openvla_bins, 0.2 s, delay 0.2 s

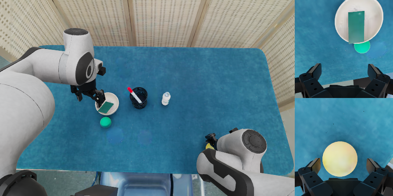R 307 245 795, 0 37 93, 48 81 -33, 85. L -254 20 756, -12 67 73, 94 32 -14, 85. Camera 876, -1 -36 -93

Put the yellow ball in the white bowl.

128 128 128 128 128 128 255 118 136 118 135 130 128 255
